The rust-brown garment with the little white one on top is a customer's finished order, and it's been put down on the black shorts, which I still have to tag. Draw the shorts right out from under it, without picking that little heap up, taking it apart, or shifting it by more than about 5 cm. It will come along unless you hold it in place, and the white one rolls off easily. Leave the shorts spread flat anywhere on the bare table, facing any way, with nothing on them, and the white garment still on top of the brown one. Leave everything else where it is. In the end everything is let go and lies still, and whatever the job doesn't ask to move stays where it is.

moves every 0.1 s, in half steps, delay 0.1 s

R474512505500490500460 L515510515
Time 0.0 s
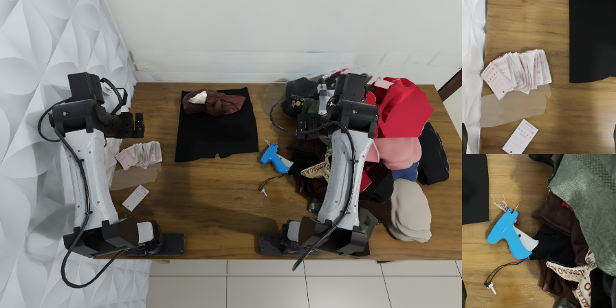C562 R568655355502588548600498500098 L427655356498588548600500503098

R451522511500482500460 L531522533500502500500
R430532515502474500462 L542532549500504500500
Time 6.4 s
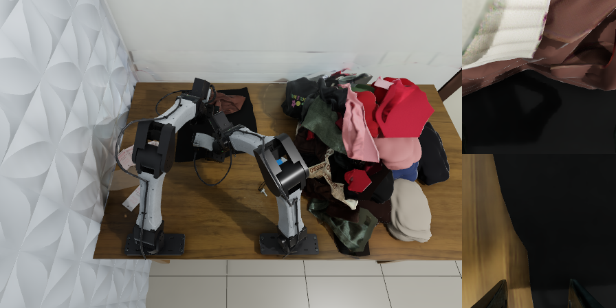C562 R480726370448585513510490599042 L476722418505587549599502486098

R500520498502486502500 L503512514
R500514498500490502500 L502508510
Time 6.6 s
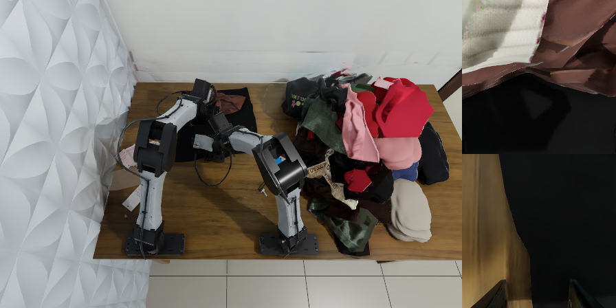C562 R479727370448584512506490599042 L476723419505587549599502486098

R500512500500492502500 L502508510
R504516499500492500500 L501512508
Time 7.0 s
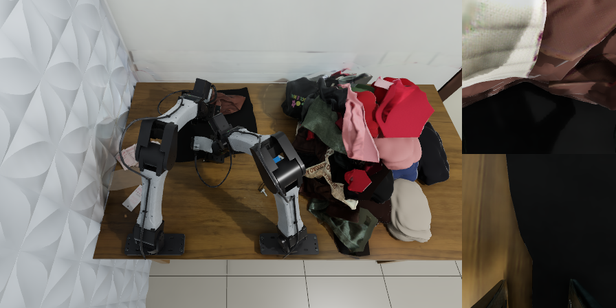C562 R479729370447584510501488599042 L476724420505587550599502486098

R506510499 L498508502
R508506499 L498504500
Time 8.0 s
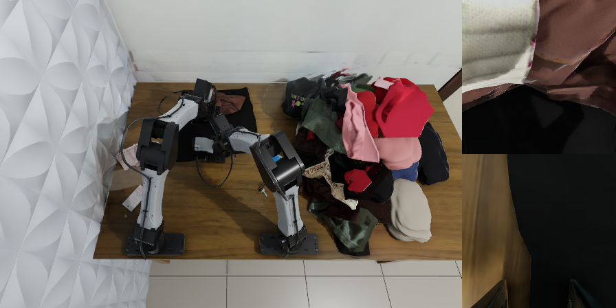C562 R479730370446584510500488599042 L477725421505587550599503484098

R502502498
hold
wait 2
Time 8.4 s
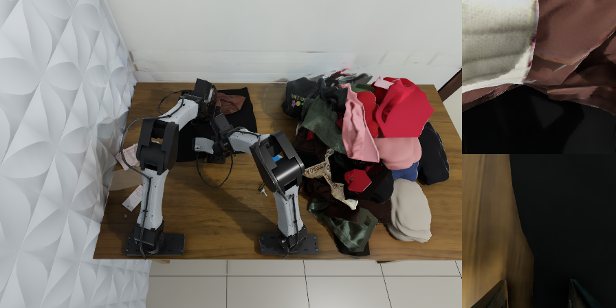C562 R479730370446584509500489599042 L477725421505587550599503484098

hold
hold
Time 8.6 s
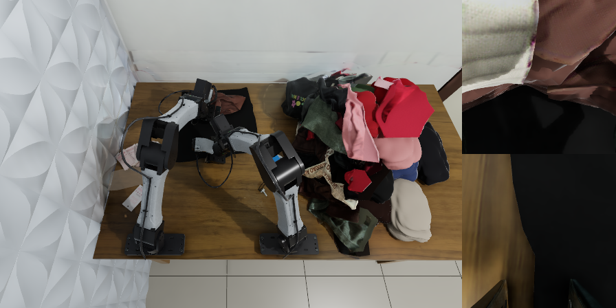C562 R479730369446584509500489599042 L477725421505587550599503484098

R500504502
R498510502
R498510502
R500510502
R500510502
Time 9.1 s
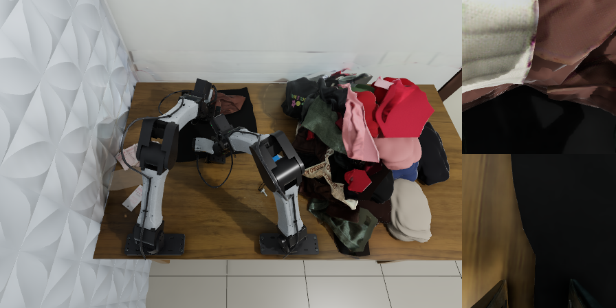C562 R479730369446584509500489599042 L477725421505587550599503484098

R500510502
R500508502
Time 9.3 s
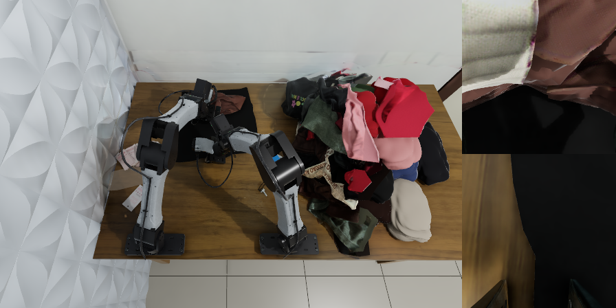C562 R479730370446584509500489599042 L477725421505587550599503484098

R500508502
R500510502
R502508500
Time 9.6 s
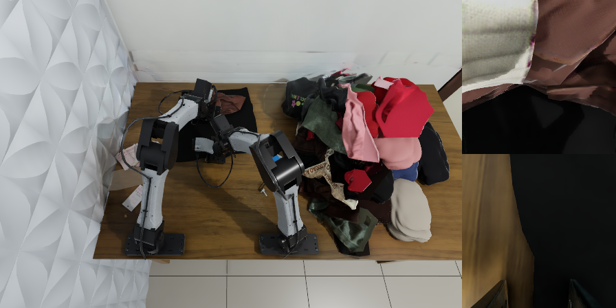C562 R479730370445583509500489599042 L477725421505587550599503484098

R504508499
R506508497
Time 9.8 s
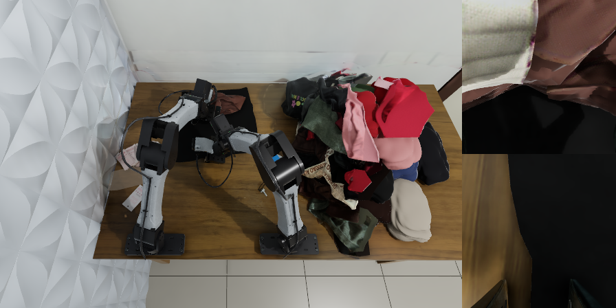C562 R479730370445583509500488599042 L477725421505587550599503484098

R506510497
R506510497
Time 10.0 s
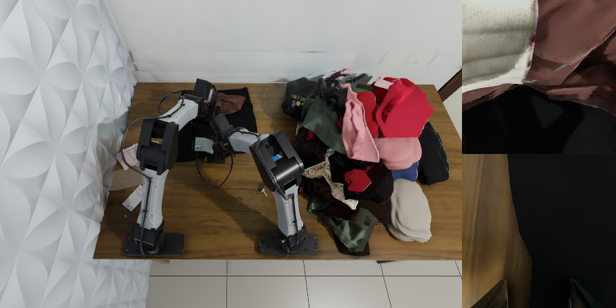C562 R479730370445583509500488599042 L477725421505587550599503484098

R506508497
R506508497497502494460
R504508499497502496460
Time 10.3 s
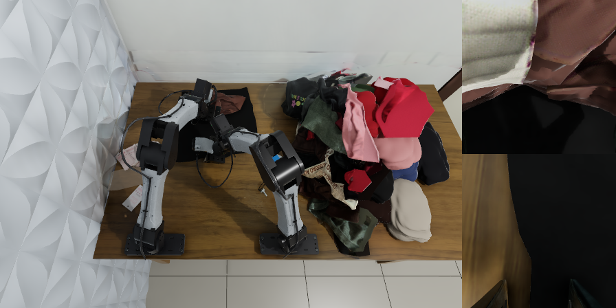C562 R478730372445582512500486599020 L477725421505587550599503484098

R504508491495500497481
R508510490491504496490
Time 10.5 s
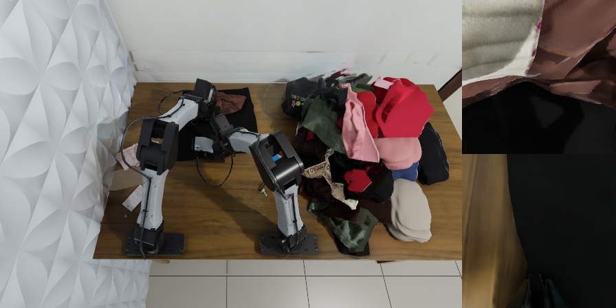C562 R478730371444582511498485599011 L477725421505587550599503484098

R508510488491504494491
R508508490491504496491
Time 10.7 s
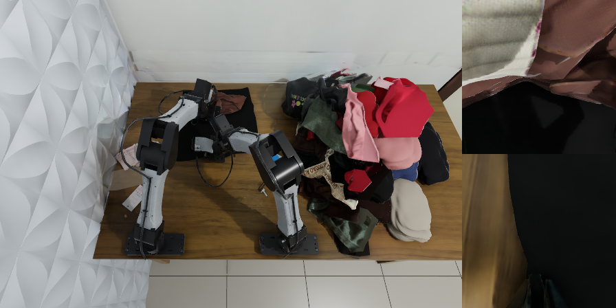C562 R478730371444582511498485599010 L477725421505587550599503484098

R507506493493504495491
R507506493493504495491
R505506493493504497491
R507506493493504497491
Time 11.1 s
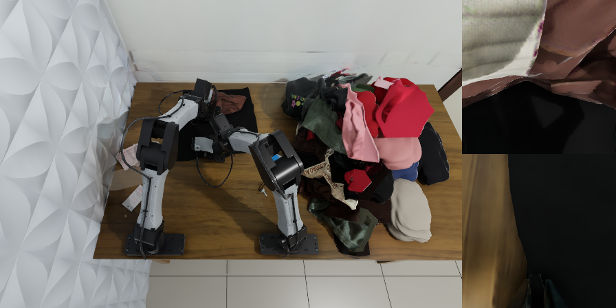C562 R478730371444582511498486599010 L477725421505587550599503484098

R507506493495504497491
R505506493495502497491
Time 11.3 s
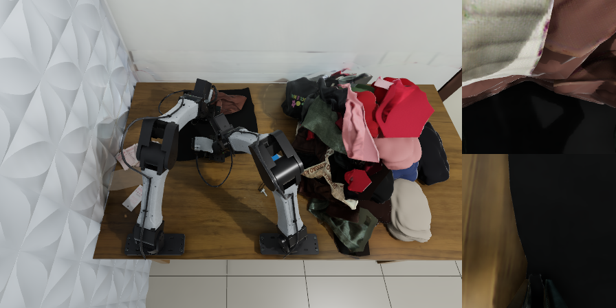C562 R478730371444582511499486599010 L477725421505587550599503484098

R505506493
R507506495
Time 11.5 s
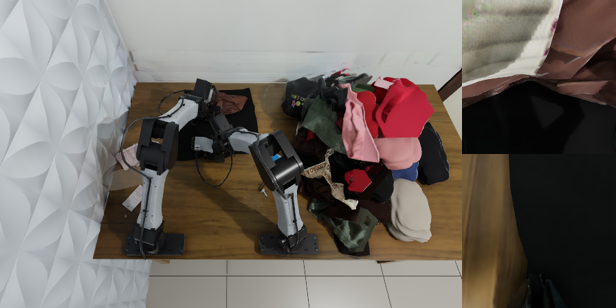C562 R478730371445582511500487599010 L477725421505587550599503484098

R505506495
R505504495
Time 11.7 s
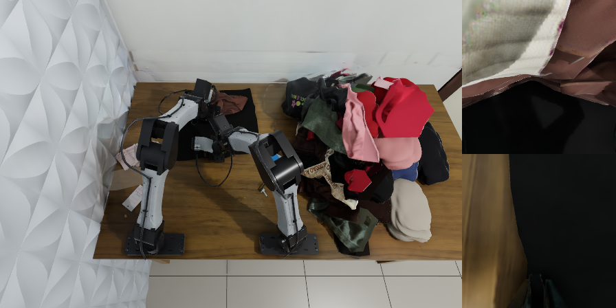C562 R478730371445583511500487599010 L477725421505587550599503484098

R503504493
R503504495
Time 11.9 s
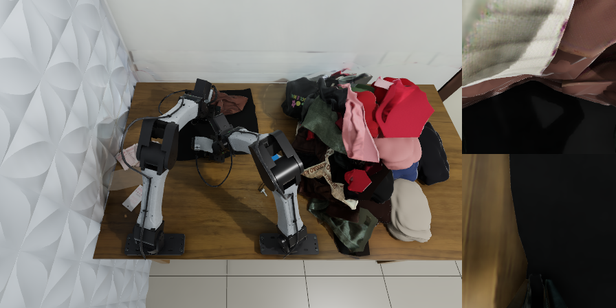C562 R478730371445583511500487599010 L477725421506587550599503484098

R505504495
R505504495
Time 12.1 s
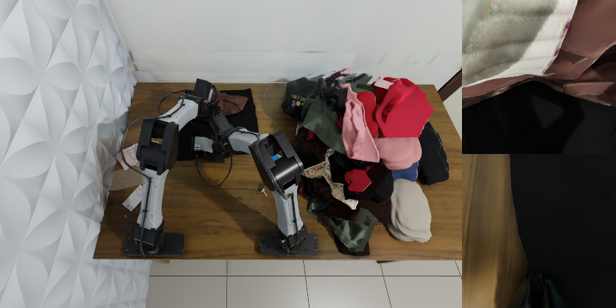C562 R478730371445583511500487599010 L477725421506587550599503484098

R503504495
R503504495
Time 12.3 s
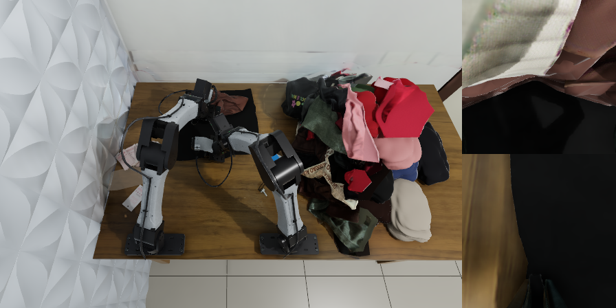C562 R478731371445583510500488599010 L477725421506587550599503484098

R503504495
R503504495
R503504495
R503504495
R504504497
R504504497
R502504498
R501504496
R501504496
R502504498
R504504497
R504504497
R502504498
R502504498
R502504498
R502502498
R502502498
R502504498
R502504498
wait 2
R495486497 L510502498
R489468496 L518504497
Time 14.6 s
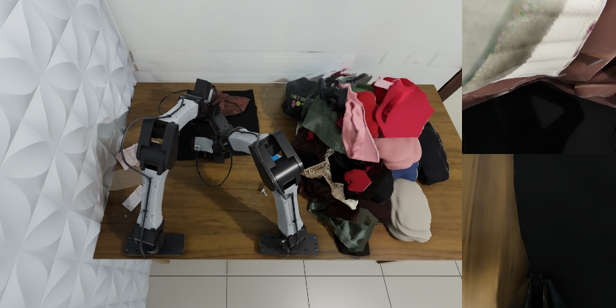C562 R478731371445583510500488599010 L477725421506587550599503484098

R484462491 L518504497
R479456488 L518504499
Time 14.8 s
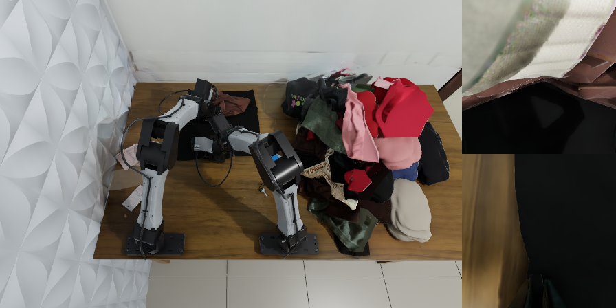C562 R479730370447584508500490600009 L478725420506587549599503483098

R474454481505500503492 L512502500
R469454475505500507492 L507500503
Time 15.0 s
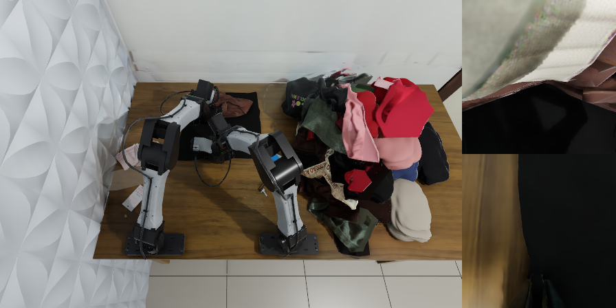C562 R479730369450586508501491600009 L479726420506587549598503483098

R469456477506498509492 L503496504
R468456480509496513492 L503496504
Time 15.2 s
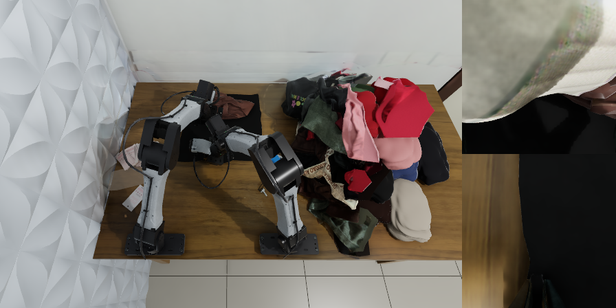C562 R479730367452587509502491600009 L479726420506587549598503483098

R468458480507494515492 L501496504
R465458478507494515492 L499496504
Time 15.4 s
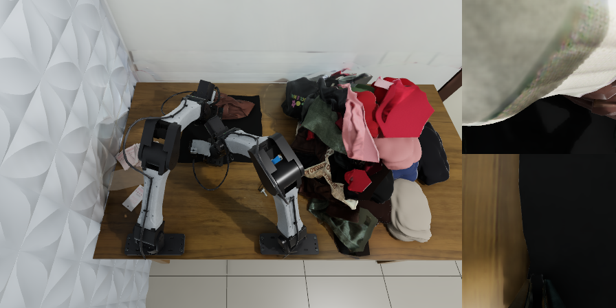C562 R479730365452587509503491600009 L479726420506587549598503482098

R465458478507492517492 L497496507
R463458478507492517492 L497496505
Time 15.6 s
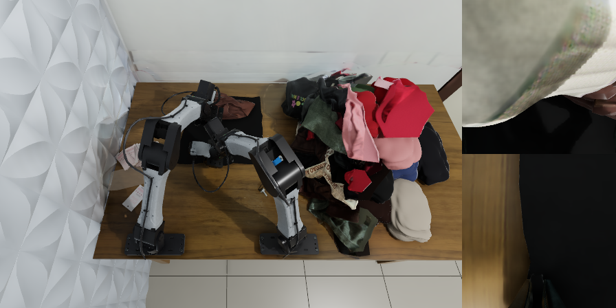C562 R479730364453588510503491600009 L480726420506587549598502483098

R463458478507492517492 L499496504
R462458485507492517492
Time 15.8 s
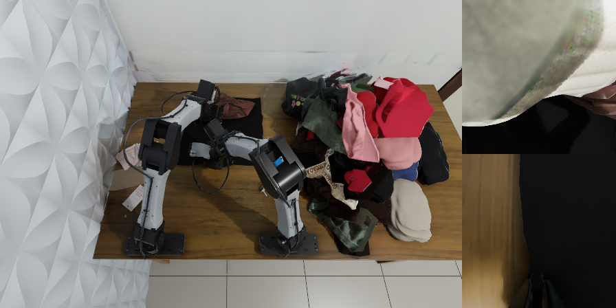C562 R479730363453588510504491600009 L480726420507587549599502483098

R463458489508490519492
R462458491508490519492
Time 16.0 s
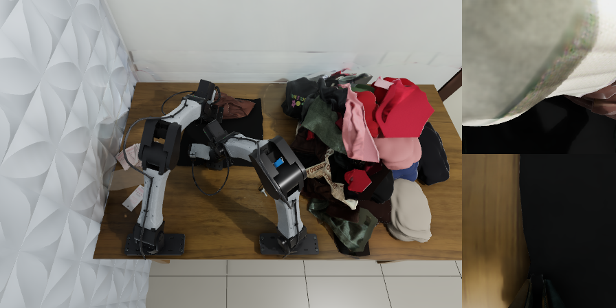C562 R479730362454588510504491599009 L480726420507587549599502483098

R462456493508490519492
R462456493506490519492
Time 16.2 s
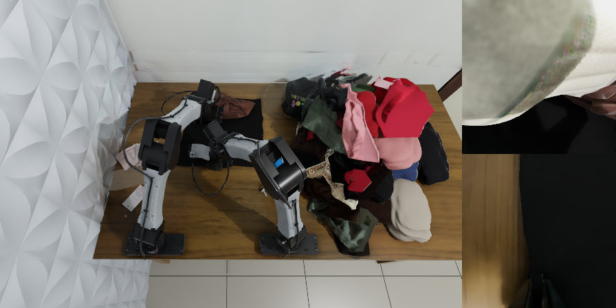C562 R479730362453588510504490599009 L480726420506587549599502483098

R462456493506490519492
R464458495505490517492
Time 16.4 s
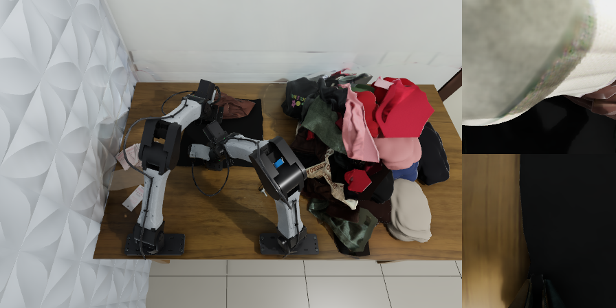C562 R478729361453588510504491599009 L480725420506587549599503484098

R465460500505492517492
R469462508508492519492
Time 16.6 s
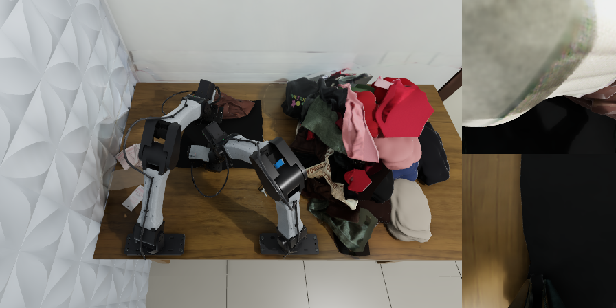C562 R478729359454588508503492600009 L479725420505587549599503484098

R472464512509494517492
R474468515509494515492
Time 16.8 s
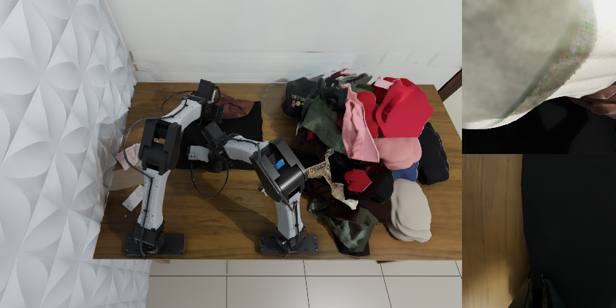C562 R477728359452587507503493600009 L479725420505587549599503484098

R479476516510494512492
R481482516510496510492
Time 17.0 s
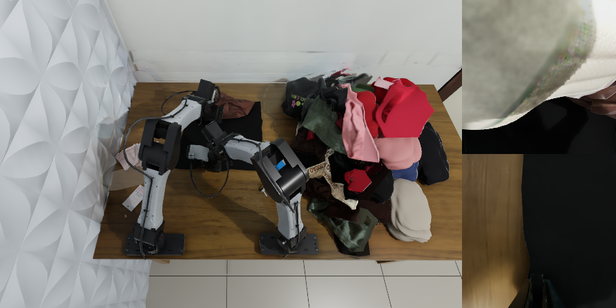C562 R477727359451587507503493600009 L479725420505587549599503484098

R483484516510496508492
R485486515510496508492
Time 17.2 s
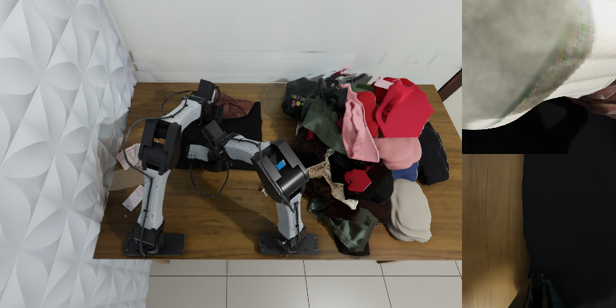C562 R476727359450586507503493600009 L479725420505587550599503484098

R487486515509496506492
R490488512507496505492
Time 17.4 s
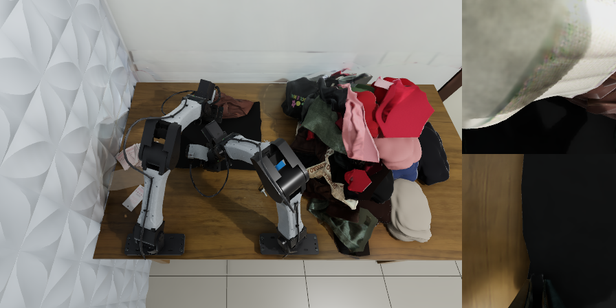C562 R475726359448585508502492600009 L479725420505587550599503484098

R494492511507498503492
R496494511506498501492
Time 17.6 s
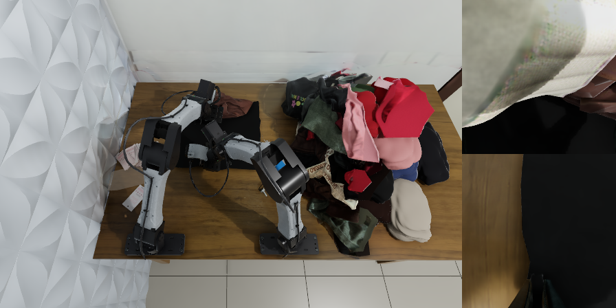C562 R475726359447585508502492600009 L479725421505587550599503484098

R498494509506498501492
R498496509
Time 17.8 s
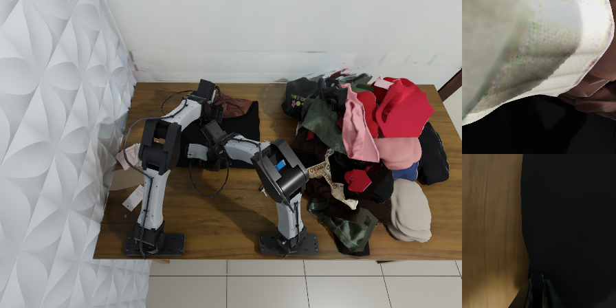C562 R475726360447584508501491600009 L479725421505587550599503484098

R499496506
R499496506
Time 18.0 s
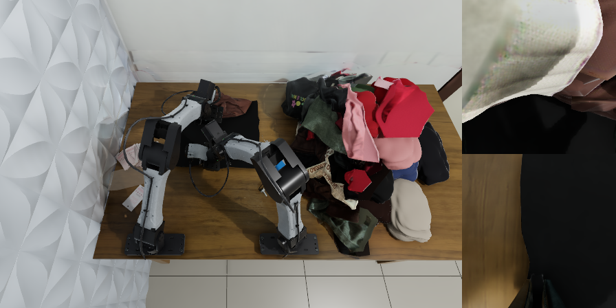C562 R475725360447584509501490600009 L479725421505587550599503484098

R501496506
R501498504
